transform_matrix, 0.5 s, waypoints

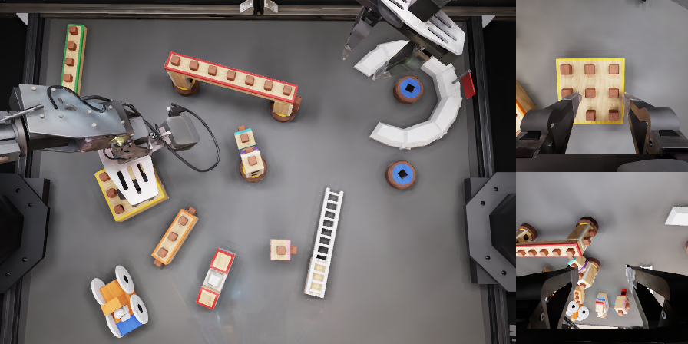R 238 -152 190, -15 36 -92, -47 -85 -26, 50. L 96 227 53, -12 22 -97, 90 44 -1, 53. Camera 3 0 712, 14 0 -99, 0 -100 0
right matrix: 0.872 -0.465 -0.154 0.238 -0.388 -0.847 0.365 -0.152 -0.300 -0.259 -0.918 0.190; gripper: 0.050
left matrix: -0.428 0.896 -0.119 0.096 0.868 0.444 0.223 0.227 0.253 -0.008 -0.967 0.053; gripper: 0.053

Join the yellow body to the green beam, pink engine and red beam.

right matrix: 0.872 -0.465 -0.152 0.238 -0.387 -0.846 0.366 -0.152 -0.299 -0.260 -0.918 0.190; gripper: 0.051
left matrix: -0.428 0.896 -0.118 0.096 0.867 0.444 0.224 0.228 0.253 -0.007 -0.967 0.050; gripper: 0.050
